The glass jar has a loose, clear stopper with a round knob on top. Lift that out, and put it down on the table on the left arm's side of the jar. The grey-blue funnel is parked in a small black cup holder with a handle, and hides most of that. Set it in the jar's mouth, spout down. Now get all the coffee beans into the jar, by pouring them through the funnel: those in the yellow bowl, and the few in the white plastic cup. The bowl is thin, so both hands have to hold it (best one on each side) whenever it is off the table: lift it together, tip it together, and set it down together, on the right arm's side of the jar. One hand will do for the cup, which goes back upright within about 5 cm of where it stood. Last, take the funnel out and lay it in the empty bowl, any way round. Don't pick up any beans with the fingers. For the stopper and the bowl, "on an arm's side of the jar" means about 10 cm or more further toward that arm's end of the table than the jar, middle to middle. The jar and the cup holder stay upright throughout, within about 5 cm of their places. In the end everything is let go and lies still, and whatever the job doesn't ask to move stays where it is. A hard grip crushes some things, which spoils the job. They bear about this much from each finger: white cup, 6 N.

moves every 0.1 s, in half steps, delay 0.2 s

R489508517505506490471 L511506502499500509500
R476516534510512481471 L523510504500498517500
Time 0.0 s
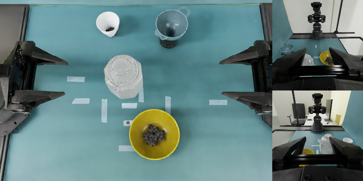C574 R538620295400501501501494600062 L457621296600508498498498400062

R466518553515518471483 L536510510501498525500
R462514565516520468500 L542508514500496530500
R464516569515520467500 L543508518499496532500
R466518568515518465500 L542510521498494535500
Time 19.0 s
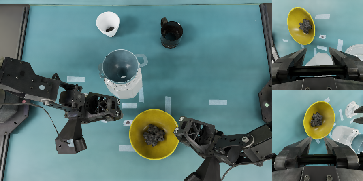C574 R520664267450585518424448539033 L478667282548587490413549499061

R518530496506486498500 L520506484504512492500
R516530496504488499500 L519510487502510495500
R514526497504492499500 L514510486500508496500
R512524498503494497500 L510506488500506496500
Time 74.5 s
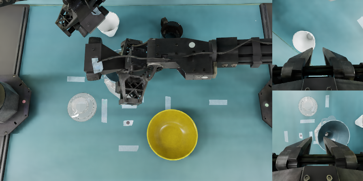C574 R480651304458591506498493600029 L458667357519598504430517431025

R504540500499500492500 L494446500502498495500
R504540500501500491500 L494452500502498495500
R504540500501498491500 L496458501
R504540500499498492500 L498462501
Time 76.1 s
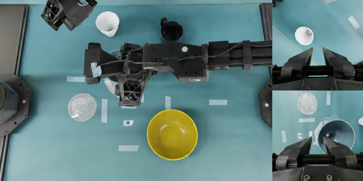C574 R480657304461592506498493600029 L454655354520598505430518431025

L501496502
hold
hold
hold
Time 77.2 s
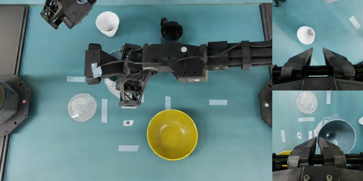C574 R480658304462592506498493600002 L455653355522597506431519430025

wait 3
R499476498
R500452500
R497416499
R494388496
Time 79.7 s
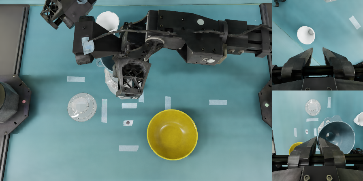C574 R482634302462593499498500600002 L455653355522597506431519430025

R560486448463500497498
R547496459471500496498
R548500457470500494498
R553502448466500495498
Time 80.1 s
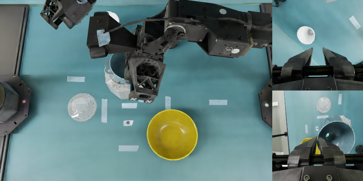C574 R489628294460590482497518598002 L455653355522597506431519430025

R546506457471500496498
R548506457469500497498
R554510450464498494498
R546510457470498494498
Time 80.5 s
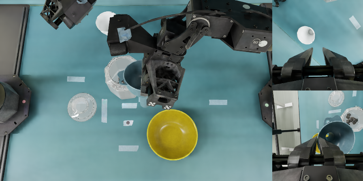C574 R497626286460586467497535593002 L455653355522597506431519430025

R547526455470500494498
R551538449466500495498
R542538457471500496498
R534556466475500495499
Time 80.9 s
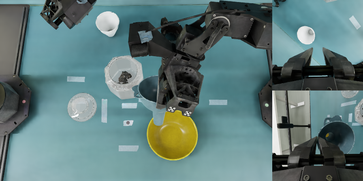C574 R505625279461579453497549587002 L455653355522597506431519430025

R531574469475500495499
R528582472476500492499
R522588479480500492498
R519594482482500492499
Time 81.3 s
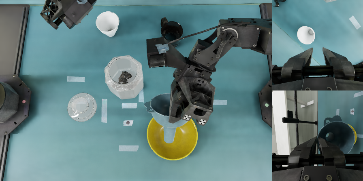C574 R512633271461570440496564577002 L455653355522597506431519430025

R516602486485502493498
R511580490488502492499
R509584495490502489498
R507586495490500491499
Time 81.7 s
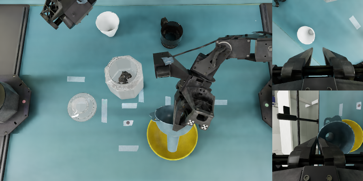C574 R515644269460564435495569572001 L455653355522597506431519430025

R508590497490500489499
R508580497491500488499
R509566497492500490499
R509558497494500489499
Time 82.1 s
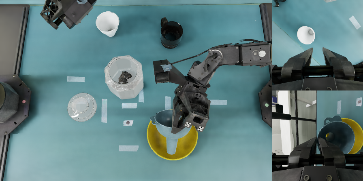C574 R515653268460562433495572570001 L455653355522597506431519430025

R509556497494500489499
R509550497494500489499
R511548496494500489499
R511546496497500491499
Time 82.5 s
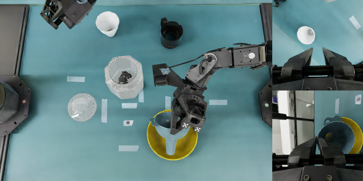C574 R514660268460561432495573568001 L455653355522597506431519430025

R511546496497500491499
R511546496495500491499
R511540496495500491499
R514536497496500489499
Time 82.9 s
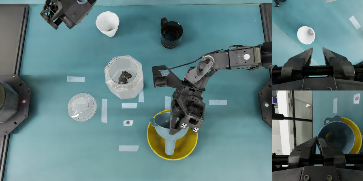C574 R514663268460561432495573568001 L455653355522597506431519430025

R513530495496500489499
R513528495497500491499
R513528495497498491499
R513528495497498491499
R511522496497498492499
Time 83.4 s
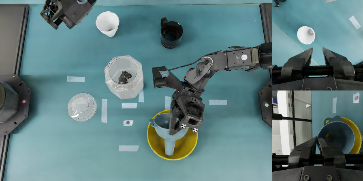C574 R514665268460561432496573568001 L455653355522597506431519430025

R506512498
R504506499
hold
hold
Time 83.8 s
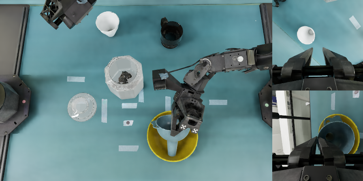C574 R516668268462562431498574567001 L455653355522597506431519430025

hold
hold
hold
R498500501500500500533
R500500500500500500533
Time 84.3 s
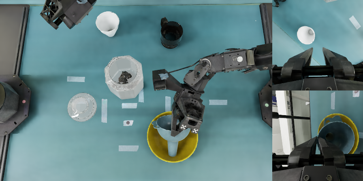C574 R516668268463562431498574567001 L455653355522597506431519430025

R500498500500500500523
R500498500500500500505
hold
hold
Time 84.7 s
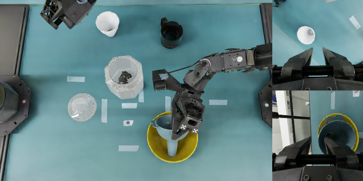C574 R516668268463562431498574567032 L455653355522597506431519430025

hold
R510482520
R521464539
R535430555
R549410557
R558396547
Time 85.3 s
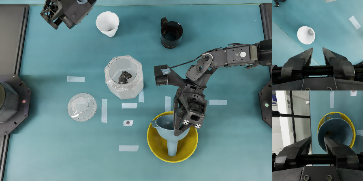C574 R518666270464562430498575567033 L455653355522597506431519430025

R561392539
R538424522
R515460512
R500484504
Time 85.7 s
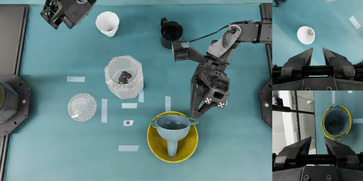C574 R527651279464561430499575566033 L455653355522597506431519430025

R495488504
R492490503
R492490503
R492492503
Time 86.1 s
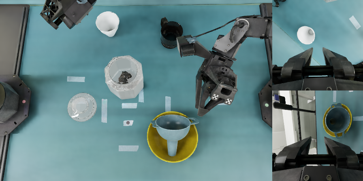C574 R530647280464561430498575566033 L455653355522597506431519430025

R496494501
hold
hold
hold
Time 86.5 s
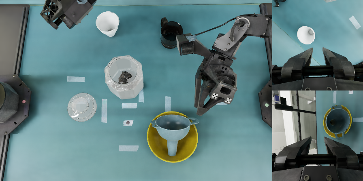C574 R529646280463561430498575567033 L455653355522597506431519430025

hold
hold
hold
hold
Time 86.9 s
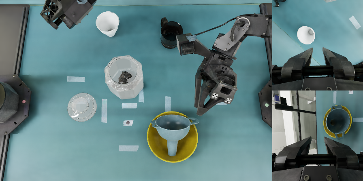C574 R529646280463561430498575567033 L455653355522597506431519430025

hold
hold
hold
hold
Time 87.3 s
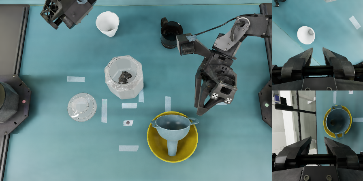C574 R529646280463561430498575567033 L455653355522597506431519430025

hold
hold
hold
hold
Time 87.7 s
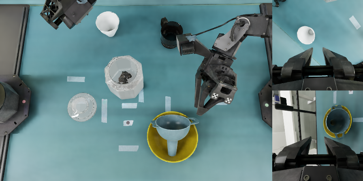C574 R529646280463561430498575567033 L455653355522597506431519430025

done
